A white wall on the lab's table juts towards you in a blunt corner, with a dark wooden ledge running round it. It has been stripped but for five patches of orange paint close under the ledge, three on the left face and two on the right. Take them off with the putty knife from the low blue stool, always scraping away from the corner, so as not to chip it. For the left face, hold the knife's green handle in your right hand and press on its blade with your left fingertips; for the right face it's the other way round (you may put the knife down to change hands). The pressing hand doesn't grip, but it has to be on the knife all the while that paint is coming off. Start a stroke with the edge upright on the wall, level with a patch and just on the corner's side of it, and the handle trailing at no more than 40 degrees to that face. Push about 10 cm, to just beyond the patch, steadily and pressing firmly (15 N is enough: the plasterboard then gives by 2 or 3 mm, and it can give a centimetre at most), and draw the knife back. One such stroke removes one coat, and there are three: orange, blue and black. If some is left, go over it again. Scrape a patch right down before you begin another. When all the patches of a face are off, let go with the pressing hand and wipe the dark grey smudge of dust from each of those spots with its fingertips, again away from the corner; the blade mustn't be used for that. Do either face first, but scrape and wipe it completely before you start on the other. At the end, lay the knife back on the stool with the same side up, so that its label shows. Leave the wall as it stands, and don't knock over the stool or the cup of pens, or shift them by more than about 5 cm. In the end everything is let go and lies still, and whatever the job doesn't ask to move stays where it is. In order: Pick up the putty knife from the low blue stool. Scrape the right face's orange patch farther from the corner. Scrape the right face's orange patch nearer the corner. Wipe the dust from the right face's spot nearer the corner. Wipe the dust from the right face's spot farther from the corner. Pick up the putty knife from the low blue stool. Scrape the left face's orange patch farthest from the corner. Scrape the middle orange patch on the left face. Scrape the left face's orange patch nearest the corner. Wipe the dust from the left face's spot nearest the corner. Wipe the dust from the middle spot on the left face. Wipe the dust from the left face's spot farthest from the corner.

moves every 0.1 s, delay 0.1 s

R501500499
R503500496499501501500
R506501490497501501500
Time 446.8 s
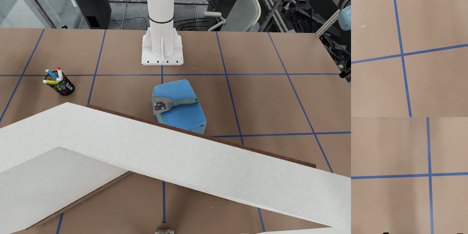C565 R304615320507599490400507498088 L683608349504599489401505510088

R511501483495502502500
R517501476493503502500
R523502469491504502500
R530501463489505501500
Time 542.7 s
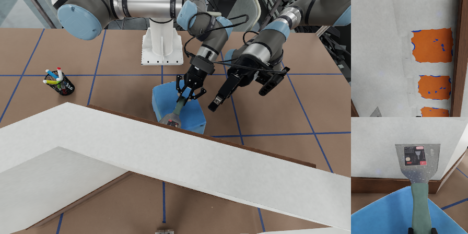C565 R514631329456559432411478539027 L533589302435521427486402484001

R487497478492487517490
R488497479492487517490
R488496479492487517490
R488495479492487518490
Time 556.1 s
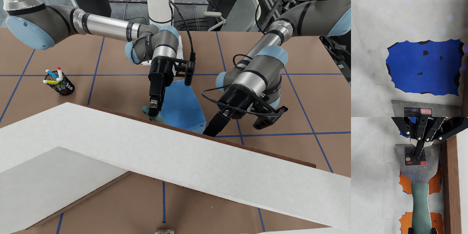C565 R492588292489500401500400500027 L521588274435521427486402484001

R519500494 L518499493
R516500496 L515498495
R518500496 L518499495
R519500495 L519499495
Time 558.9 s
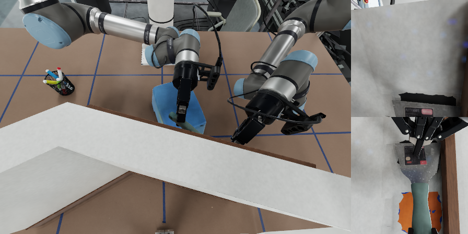C565 R509587289488500401500400500027 L539588271436521427486402484001

R480502508 L478500507
R480502507 L478500507
R480501507 L477500506
R478501507 L476500506
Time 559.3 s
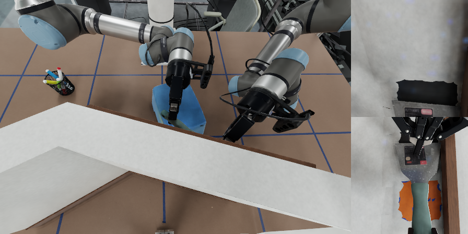C565 R504587290488500401500400500027 L533588272436521427486402484001

R477501507 L475500506
R476502507 L474500506
R475502507 L474500506
R475502507 L473500506
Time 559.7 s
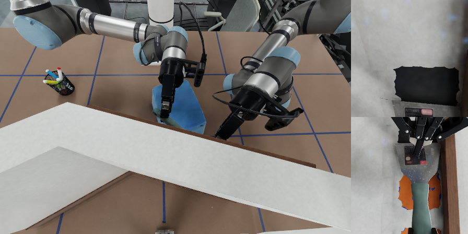C565 R499587292489500401500400500027 L528588273436521427486402484001

R475501507 L473500506
R479501506 L477500505
R486501503 L484500502
R492501500 L490500499
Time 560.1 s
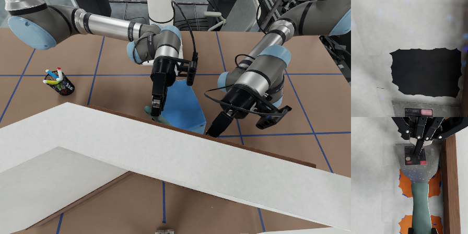C565 R493587293489500401500400500027 L522588274436521427486402484001

R498501497 L496500497
R501501495 L500501495
R507501494 L506501494
R513500493 L512500493
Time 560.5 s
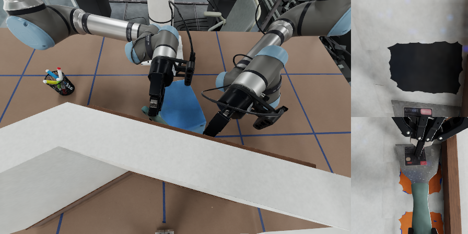C565 R492588292489500401500400500027 L521588274435521427486402484001

R519500493 L517499493
R516499495 L515499494
R518500495 L517499495
R519500496 L519499495
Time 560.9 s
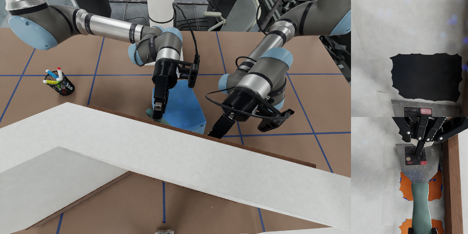C565 R495588291488499401500400500027 L524588272435521427486402484001

R521500495 L521499495
R518500496 L517499496
R519499496 L518499495
R519499495 L519499495
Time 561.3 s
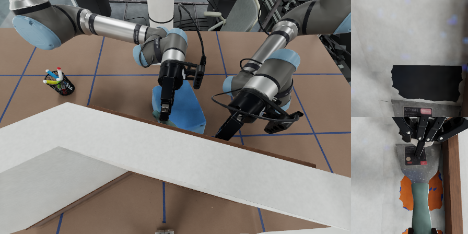C565 R500588290489499401500400501027 L529588271435521427485402484001

R521499495 L521499494
R517499496 L517499495
R518500496 L518499495
R519500495 L519499495
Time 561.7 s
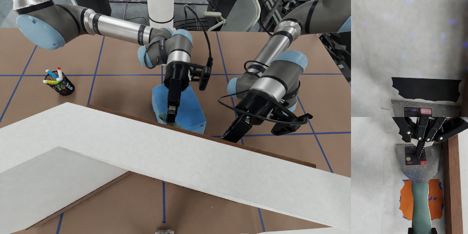C565 R504588289489500401500400500027 L533588270435521427485402484001

R522500495 L521499494
R518500496 L517499495
R519499496 L518499495
R519499496 L519500495
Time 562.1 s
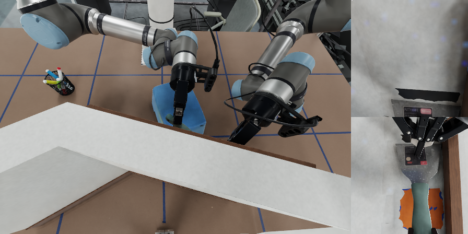C565 R508588287488499401500400500027 L537588269435521427485402484001

R521499495 L521500495
R518499496 L517500496
R515499500 L515500500
R513500505 L513500505
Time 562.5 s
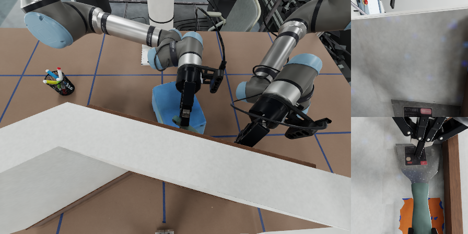C565 R512588286489500401500400500027 L541588268435521427486402484001

R503500508 L503500508
R495500510 L495499509
R488500510 L487499509
R481501510 L481501509
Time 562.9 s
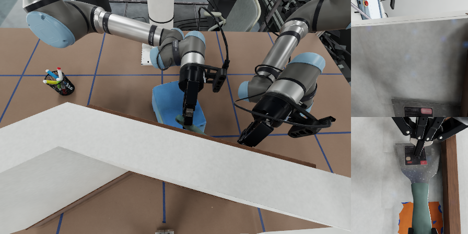C565 R514587287488500401500400500027 L543588269435521427486402484001

R478501509 L478501509
R477502509 L476501509
R476502509 L475500508
R477502509 L474500508
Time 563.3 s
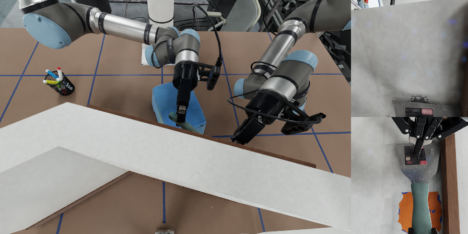C565 R509587289488500401500400500027 L539588271436521427486402484001

R480502508 L478500507
R481502508 L479500507
R482502508 L480500507
R483501507 L480500506
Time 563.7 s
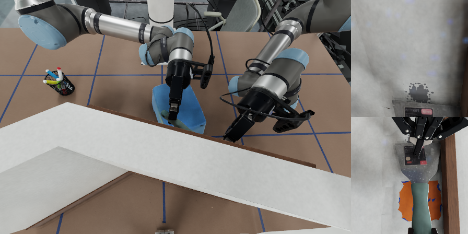C565 R504587290488500401500400500027 L534588272436521427486402484001

R483501507 L481500506
R484501506 L482500505
R486502506 L483500505
R487502506 L485500505
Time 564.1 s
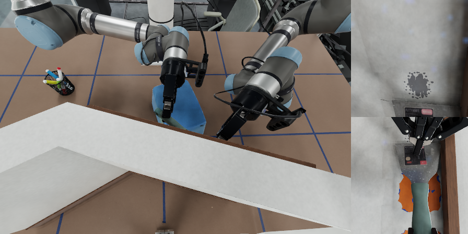C565 R500587292488500401500400500027 L530588273436521427486402484001

R488502505 L486500505
R489502505 L487500504
R490501505 L488500504
R491501504 L489500504
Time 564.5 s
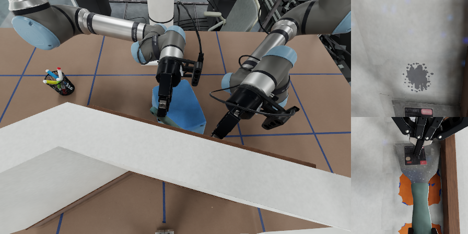C565 R497587292488500401500400500027 L527588274436521427486402484001

R492501504 L490500504
R493501504 L491500503
R494502504 L492500503
R494502504 L493500503
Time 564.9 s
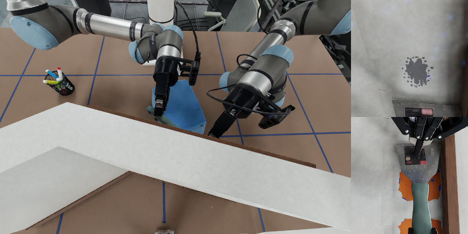C565 R495587293488500401500400500027 L525588274436521427486402484001

R495502504 L493500503
R495502503 L493500503
R496501503 L493500503
R496501503 L494500503
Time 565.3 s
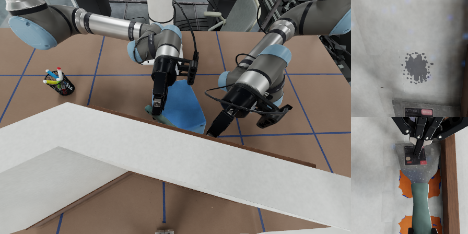C565 R494587293488500401500400500027 L523588275436521427486402484001

R496501503 L494500502
R496501503 L494500502
R496502503 L494500502
R496502503 L494500502
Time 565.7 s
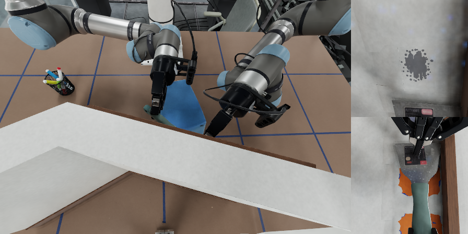C565 R493587294488500401500400500027 L522588275436521427486402484001

R496502503 L494500503
R496501503 L494500503
R496501503 L495500503
R497501503 L496500502
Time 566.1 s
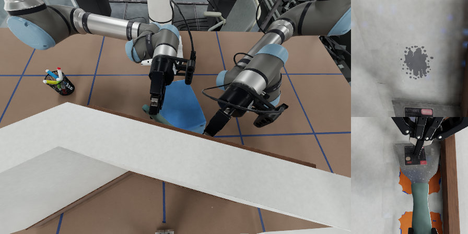C565 R492587294488500401500400500027 L521588275436521427486402484001

R498501502 L496500502
R499501502 L497500501
R500502502 L498500501
R500502502
